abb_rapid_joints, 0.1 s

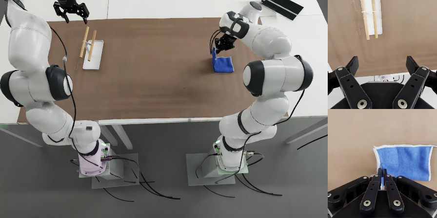R joints -5 -2 2 -127 21 124 -9, 525 -365 128, 1 30 -95, -9 -95 -30, 7. L joints -2 -3 -3 -89 -1 83 5, 521 395 377, -5 -1 -100, -11 -99 2, 89. Camera -309 -11 1167, 40 -1 -91, -3 -100 0
T_ROB_R: MoveAbsJ [-5.0,-1.9,1.7,-126.9,21.3,124.0,-9.0], vmax, fine, tool0;
T_ROB_R: g_MoveTo 7.1;
T_ROB_L: MoveAbsJ [-2.4,-3.3,-2.6,-88.8,-1.1,83.4,5.0], vmax, fine, tool0;
T_ROB_L: g_MoveTo 88.8;

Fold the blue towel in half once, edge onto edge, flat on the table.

T_ROB_R: MoveAbsJ [-9.2,-1.7,-4.2,-128.5,34.9,118.3,-26.5], vmax, fine, tool0;
T_ROB_R: g_MoveTo 0.4;
